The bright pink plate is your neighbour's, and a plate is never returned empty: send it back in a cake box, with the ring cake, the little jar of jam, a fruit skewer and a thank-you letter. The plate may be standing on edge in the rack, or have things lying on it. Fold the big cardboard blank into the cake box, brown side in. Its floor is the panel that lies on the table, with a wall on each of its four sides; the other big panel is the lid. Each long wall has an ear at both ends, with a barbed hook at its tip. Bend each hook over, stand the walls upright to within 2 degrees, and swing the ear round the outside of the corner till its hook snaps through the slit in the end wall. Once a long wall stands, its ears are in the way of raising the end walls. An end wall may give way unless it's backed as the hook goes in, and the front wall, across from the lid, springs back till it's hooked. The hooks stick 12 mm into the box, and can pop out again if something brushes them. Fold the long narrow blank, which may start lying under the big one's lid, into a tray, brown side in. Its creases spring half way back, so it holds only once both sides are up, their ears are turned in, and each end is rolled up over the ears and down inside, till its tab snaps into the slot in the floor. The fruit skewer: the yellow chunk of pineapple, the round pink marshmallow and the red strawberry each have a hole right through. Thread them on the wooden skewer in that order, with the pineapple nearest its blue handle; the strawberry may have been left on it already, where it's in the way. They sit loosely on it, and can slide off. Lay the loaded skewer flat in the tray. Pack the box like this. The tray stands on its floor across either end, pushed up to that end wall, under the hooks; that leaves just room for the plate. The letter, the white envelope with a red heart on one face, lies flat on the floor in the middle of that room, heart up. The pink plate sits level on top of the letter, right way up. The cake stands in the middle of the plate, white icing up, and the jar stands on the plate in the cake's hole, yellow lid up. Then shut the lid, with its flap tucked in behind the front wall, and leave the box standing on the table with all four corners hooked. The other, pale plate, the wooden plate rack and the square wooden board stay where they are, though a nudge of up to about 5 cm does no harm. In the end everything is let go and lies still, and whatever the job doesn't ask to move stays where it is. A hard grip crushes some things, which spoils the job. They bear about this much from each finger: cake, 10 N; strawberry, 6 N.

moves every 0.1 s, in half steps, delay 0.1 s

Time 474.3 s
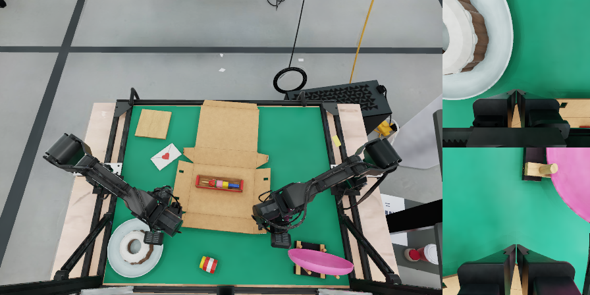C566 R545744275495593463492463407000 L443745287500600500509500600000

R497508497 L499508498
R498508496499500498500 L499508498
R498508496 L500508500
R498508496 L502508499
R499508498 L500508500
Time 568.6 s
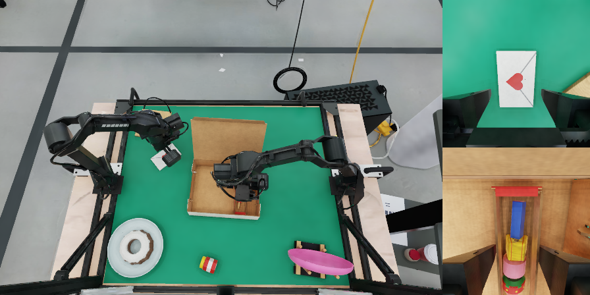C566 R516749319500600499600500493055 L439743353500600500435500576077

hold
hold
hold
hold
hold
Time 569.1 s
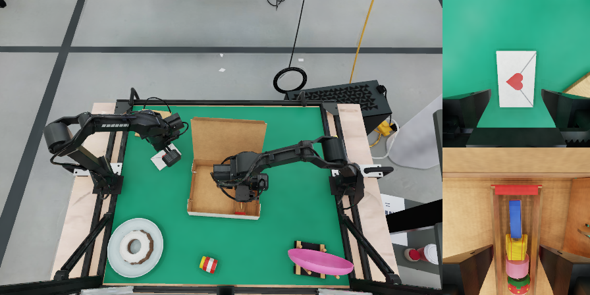C566 R516749319501600500600499493053 L439743353500600500435500576077

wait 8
R497472499
R497444499
R491452495499500503490
R488476492499500503490
R480494489500500500479
R476496486499500498485
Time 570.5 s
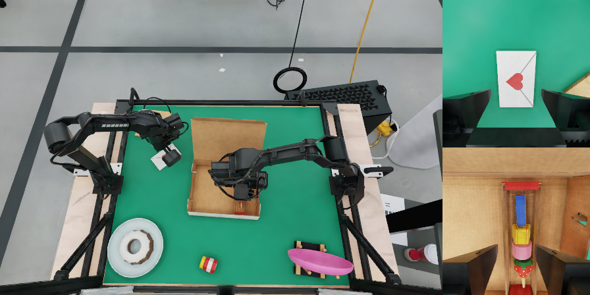C566 R513741318499600500600501493038 L439743353500600500435500576077

R484498489499500498491
R484500489500500500485
R479502487500500500486
R483500492500500500491
R490506493500500500492
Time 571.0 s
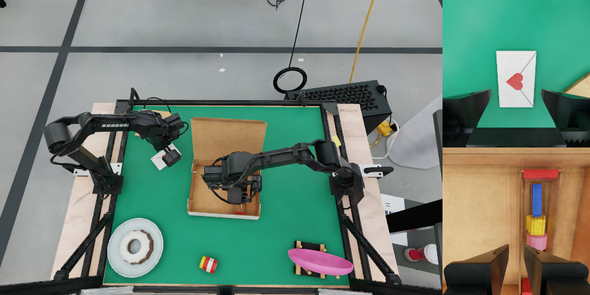C566 R508741315500600500600500493016 L439743353500600500435500576077

R491510495500500500492
R492520497500500500487
R497526499500500500492
R500532500
R500532500
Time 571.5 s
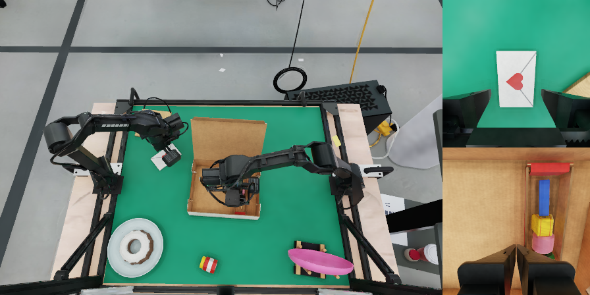C566 R507746315500600500600500493000 L439743353500600500435500576077

R500522500
R511510500
R521504497
R522500499
R522500499
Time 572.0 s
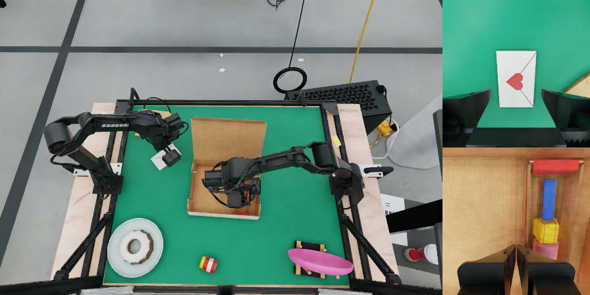C566 R510749314500600500600500493000 L439743353500600500435500576077

R513502499
R511502500
R513500499
R515502500
R514502498
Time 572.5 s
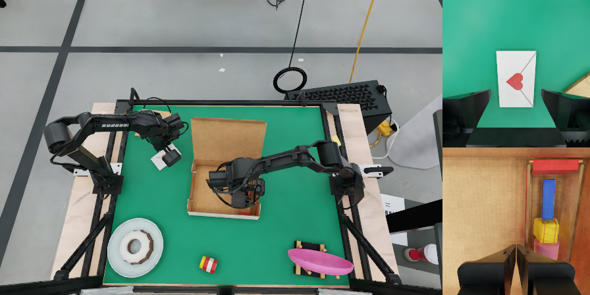C566 R513749314500600500600500493000 L439743353500600500435500576077

R513500501
R511500500
R511500500
R511500500
R511502500
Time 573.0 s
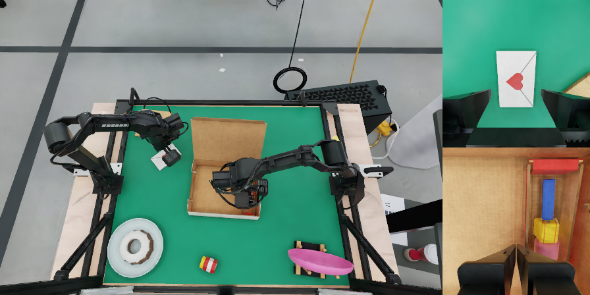C566 R516749314500600500600500493000 L439743353500600500435500576077

R511502500
R509502500
R508500499
R508500499
R509500500
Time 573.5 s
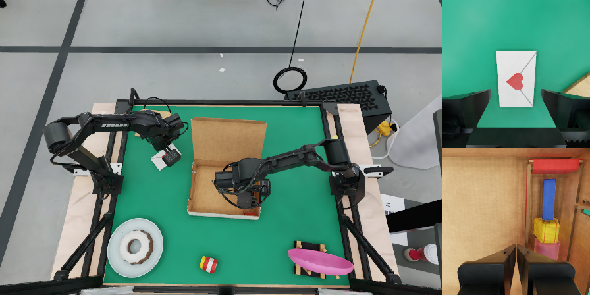C566 R518749314500600500600500493000 L439743353500600500435500576077

R511500500
R511502500
R509502500
hold
hold
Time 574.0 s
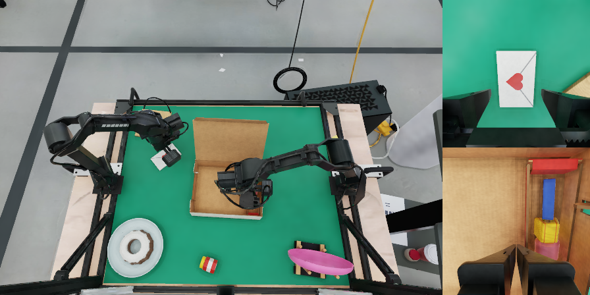C566 R520749314500600500600500493000 L439743353500600500435500576077

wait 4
R504500500
R506500499
R508500499
R509502500
R509500500
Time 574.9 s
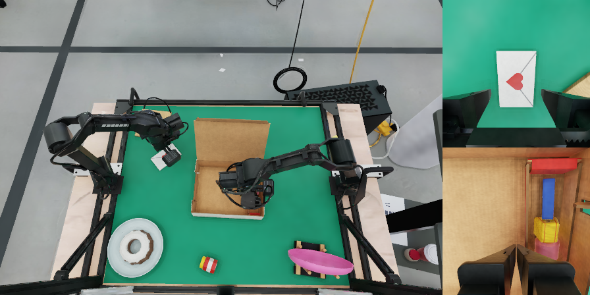C566 R521749314500600500600500493000 L439743353500600500435500576077

R509500500
R504500500
hold
hold
hold
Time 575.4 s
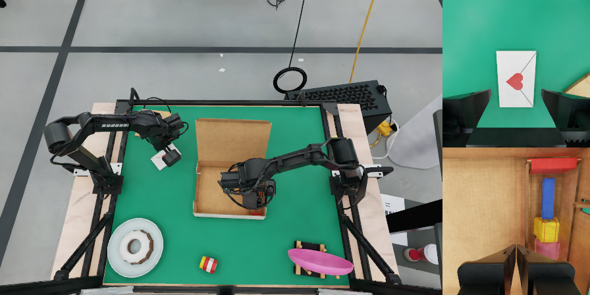C566 R522749314500600500600500493000 L439743353500600500435500576077

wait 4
L497502503497500499500
L496502506497500497500
L496502506
L495504504497500497500
L497506503496500495500
L498506501
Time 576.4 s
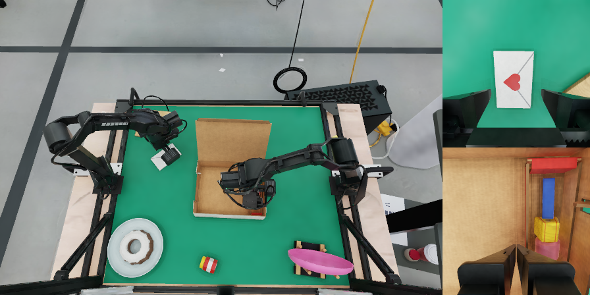C566 R522749314500600500600500493000 L438744354502600497435504576077

L500506500497500497500
L500506500
L499510498497500497500
L499510498494500496500
L500508500494500496500
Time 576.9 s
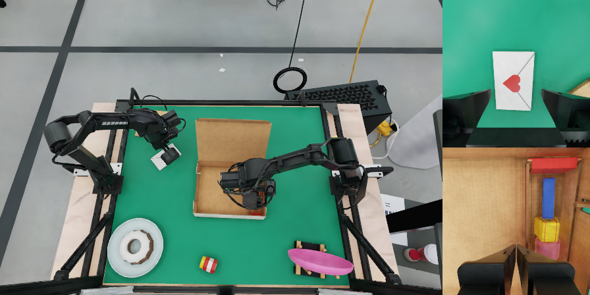C566 R522749314500600500600500493000 L438746354505600494435508576077

L500508500497502497500
L500510500497502497500
L500510500496500495500
L500506500
hold
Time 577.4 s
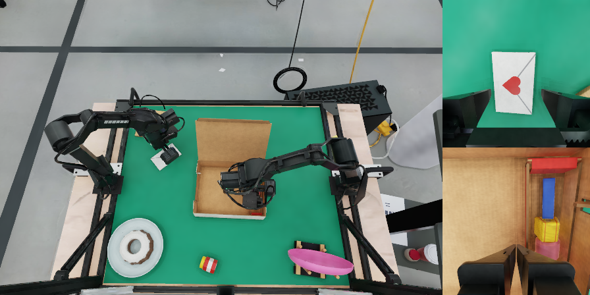C566 R522749314500600500600500493000 L438748354508599491435512575078

hold
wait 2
L500504500
L499508498
L500510500
L501508502
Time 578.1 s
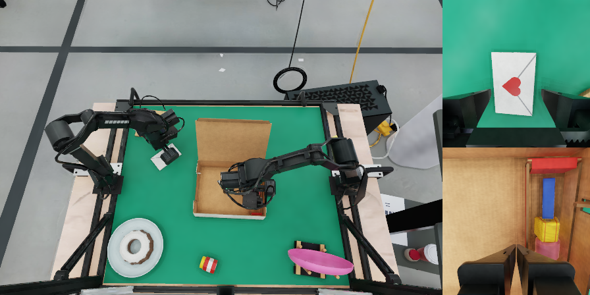C566 R522749314500600500600500493000 L438749354508599491435512575077

L500506500
L500506500
L500508500
L500510500
L500510500
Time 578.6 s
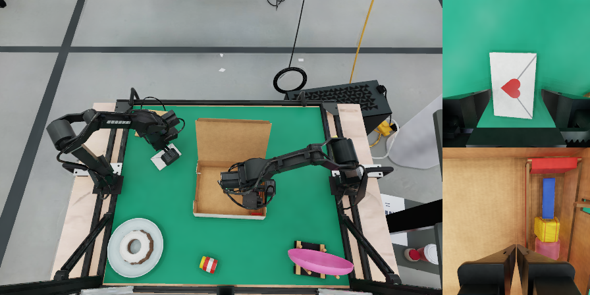C566 R522749314500600500600500493000 L438751354508599491435512575077

L500500500
L500500500
L500500500
L500498500
L499496498
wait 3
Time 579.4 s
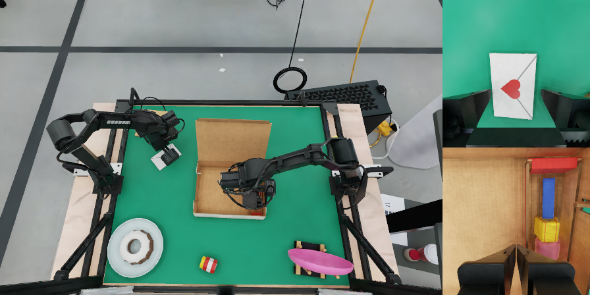C566 R522749314500600500600500493000 L438751354508599491435512575077

L504500498
L506500495
L508500494
L506502493
L505500496
L504500494
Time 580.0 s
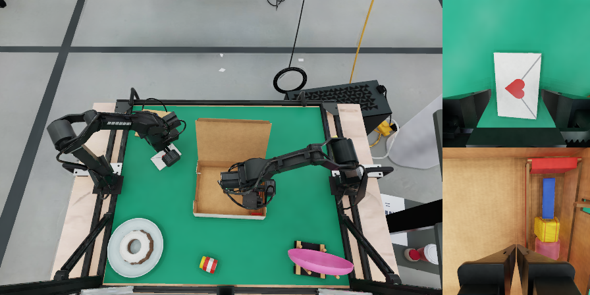C566 R522749314500600500600500493000 L439751353508599491436512576078

L506500493
L506500493
L506500495
L503504497507500506500
L502508499514500511500
